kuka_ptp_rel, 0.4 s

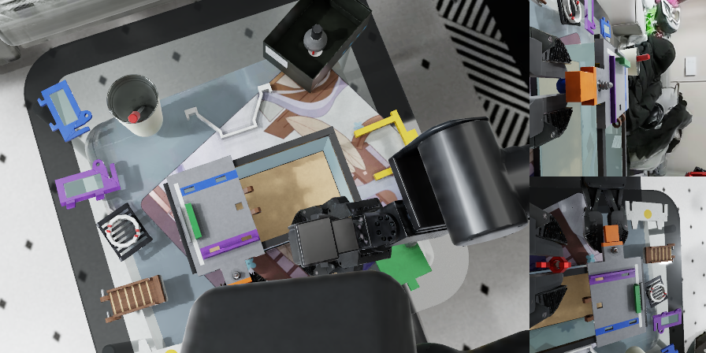R joints -48 -63 71 -155 -63 69 -10, 212 -72 223, 15 45 -88, 99 -14 9, 19. L joints 10 12 -69 -53 -9 -52 76, 200 36 77, 99 0 -10, 0 -100 -1, 18. Camera 130 16 1174, 20 -7 -98, -33 -94 0

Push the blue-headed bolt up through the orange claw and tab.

R: PTP_REL {A1 -7.64, A2 20.72, A3 3.92, A4 6.78, A5 -5.90, A6 18.41, A7 -3.43}
R: GRIP(0.0)
L: GRIP(0.0)
